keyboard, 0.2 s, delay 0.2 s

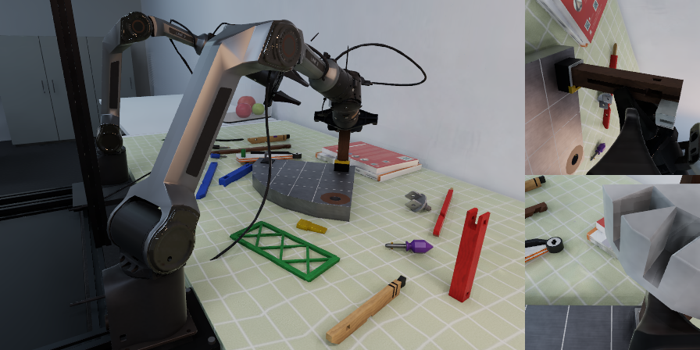R 210 188 873, 22 50 84, 97 0 -26, 28. L 102 114 953, 87 41 -28, 39 -91 -15, 46. Camera 337, 0 34 94, 100 0 0

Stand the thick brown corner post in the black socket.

R> f5 x28
